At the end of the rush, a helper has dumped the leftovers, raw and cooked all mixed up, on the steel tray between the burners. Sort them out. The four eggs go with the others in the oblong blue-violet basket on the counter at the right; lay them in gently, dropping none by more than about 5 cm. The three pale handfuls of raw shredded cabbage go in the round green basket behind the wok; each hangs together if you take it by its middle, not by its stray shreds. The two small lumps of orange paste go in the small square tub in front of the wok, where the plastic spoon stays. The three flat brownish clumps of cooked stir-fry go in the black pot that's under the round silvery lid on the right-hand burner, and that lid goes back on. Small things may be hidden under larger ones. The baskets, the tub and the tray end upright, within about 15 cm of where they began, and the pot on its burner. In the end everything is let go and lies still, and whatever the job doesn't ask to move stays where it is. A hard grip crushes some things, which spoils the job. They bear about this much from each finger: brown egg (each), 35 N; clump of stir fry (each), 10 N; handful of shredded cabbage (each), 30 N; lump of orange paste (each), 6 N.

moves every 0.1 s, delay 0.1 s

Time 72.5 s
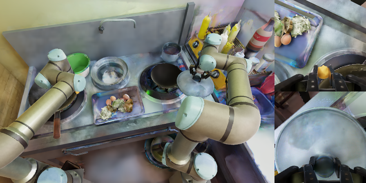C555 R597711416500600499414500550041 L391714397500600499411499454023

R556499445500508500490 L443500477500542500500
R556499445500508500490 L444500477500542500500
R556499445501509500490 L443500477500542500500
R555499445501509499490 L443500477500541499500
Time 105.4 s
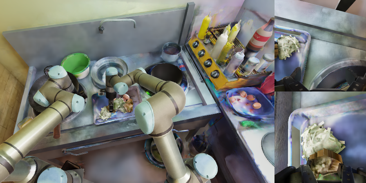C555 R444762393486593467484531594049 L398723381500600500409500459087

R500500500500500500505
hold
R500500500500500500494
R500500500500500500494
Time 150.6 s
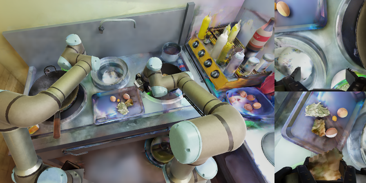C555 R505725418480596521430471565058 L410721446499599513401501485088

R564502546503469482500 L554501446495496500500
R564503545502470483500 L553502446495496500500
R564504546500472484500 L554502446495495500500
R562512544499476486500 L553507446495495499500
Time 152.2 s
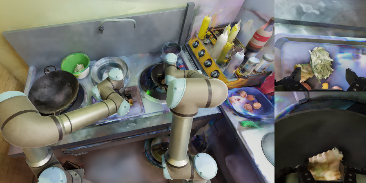C555 R549758453502598519401500510058 L465743394500600501404500473088

R500503498 L499502500
L499502500
R500502499 L499502500
L499502500
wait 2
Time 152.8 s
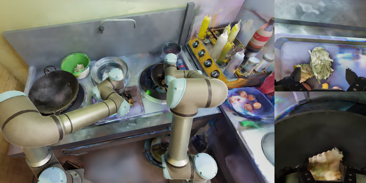C555 R549759453502598519401500510058 L465744394500600500404500473088

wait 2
R500500500500500500511 L500504500500500499482
R500500500500500500512 L501508501500499498482
R500500500500500500511 L502519502502496492483
L503526504504492487500
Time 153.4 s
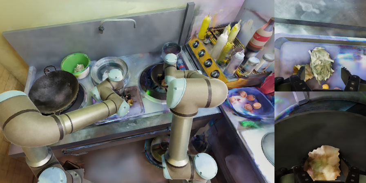C555 R549759453502598518401500510069 L465746394503600501404503471070

R500495500 L502536503504492487500
R500489500 L502540503503494490500
R500474500 L501536501501498496500
R500461502 L500529500
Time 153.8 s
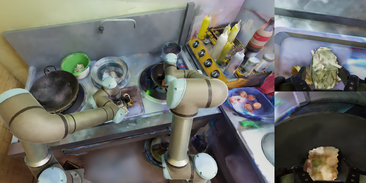C555 R549756452502598518401500510069 L466760395516598506408517464070

R500445502 L500518500
R500437502 L500514500
R500439501 L501506500
R500447501 L500503500
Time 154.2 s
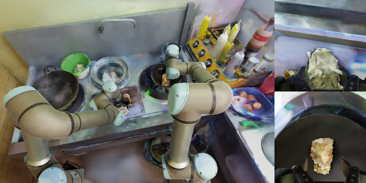C555 R549736452502598518401500510069 L466766395516599506408517464070

R500464501
R500474501
R499488500
R499493501
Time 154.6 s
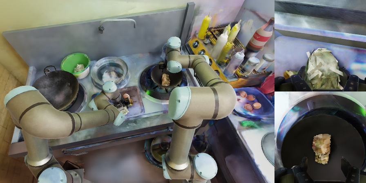C555 R549727452502598518401500510069 L466766395516599506408517465070

R500497501
R500497501
R500498500
R500498500
R500498500
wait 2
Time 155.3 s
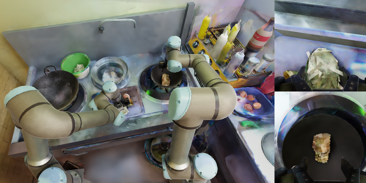C555 R549726452502598518401500510069 L466766395516599506408517465070

hold
L500500500500500500479
L500500500500500500479
L500500500500500500479
L500500500500500500494
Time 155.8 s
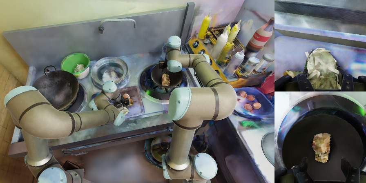C555 R549726452502598518401500510069 L466766395516599506408517465050

hold
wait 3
L500495499
L500490499
L501478500
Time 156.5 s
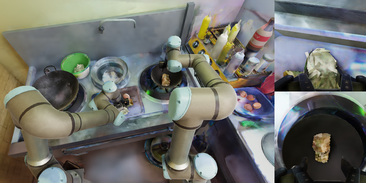C555 R549726452502598518401500510069 L466765395515599506408516465050

L502469502
L502470502
L501478501
L501489501
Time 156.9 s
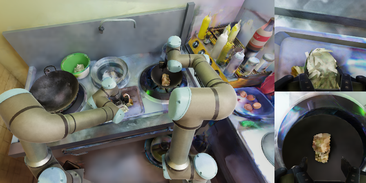C555 R549726452502598518401500510069 L466756395515599506408516465050

L501494501
L501497501
L501498501
L501498501
L501498501
L501498501
hold
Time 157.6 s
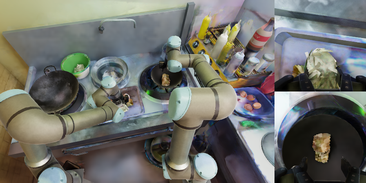C555 R549726452502598518401500510069 L466755395516599506408517465050

hold
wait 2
L500494500
L500489500
L500474500
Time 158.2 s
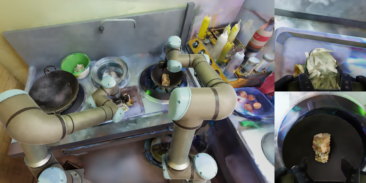C555 R549726452502598518401500510069 L466752395516599506408517465050

L500464500
R495500499500500500484 L496446504
R490500497500500500484 L492438507501501501500
R477500493500499500486 L479438520502502501500
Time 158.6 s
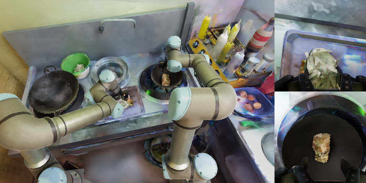C555 R548726452502598519401500510054 L465735396516599506408517465050

R468500489 L470447529502503502500
R451500485499495500500 L456464544502504502500
R442500482498493499500 L450474550502504503500
R431501478496489498500 L443490556503505504500
